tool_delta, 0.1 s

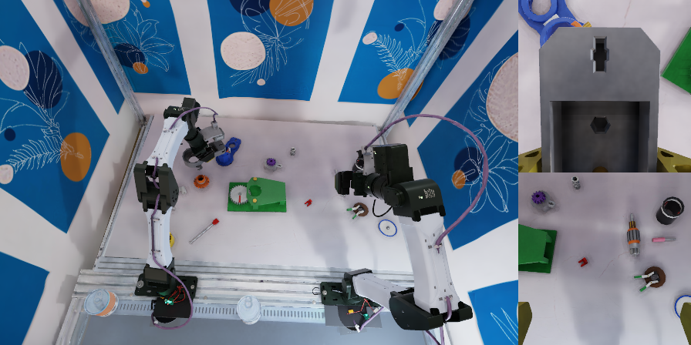R 298 645 400, -5 77 63, 100 0 7, 93. L -184 842 642, 27 95 15, 50 -1 -87, 54. Camera 991, 2 84 55, 100 -3 0

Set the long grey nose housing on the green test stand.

R500500500500500500500 L532527497501508501490
